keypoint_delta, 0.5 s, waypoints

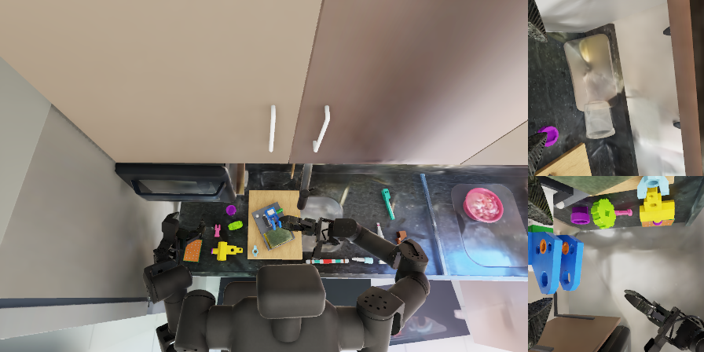R 64 1200 293, -98 1 20, -1 -100 2, 82. L -278 1121 304, 20 56 80, 97 2 -25, 95. Camera 1347, 1 92 39, 100 -1 0

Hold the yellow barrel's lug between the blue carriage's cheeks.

R549492475504502499500520515
